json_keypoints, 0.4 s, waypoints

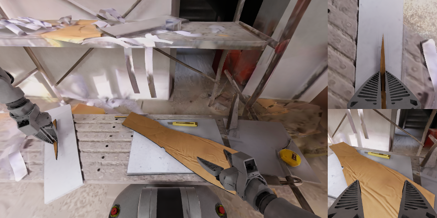R 313 -192 79, 79 21 -58, 26 -97 0, 119. L 414 569 45, -6 -3 -100, -56 83 1, 9. Base. Camera 50 23 630, 71 -1 -71, -1 -100 0
{"right": {"points": [217.8, -217.2, 148.3, 294.7, -124.8, 79.3, 330.6, -258.9, 79.2]}, "left": {"points": [421.3, 573.2, 164.3, 405.8, 581.2, 44.7, 421.9, 557.1, 44.5]}, "base": [0.0, 0.0, 0.000]}

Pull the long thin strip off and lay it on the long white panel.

{"right": {"points": [217.8, -217.1, 148.2, 294.7, -124.8, 79.2, 330.5, -258.8, 79.2]}, "left": {"points": [420.6, 572.4, 154.7, 406.3, 578.1, 35.1, 419.9, 557.7, 35.0]}, "base": [0.0, 0.0, -0.001]}
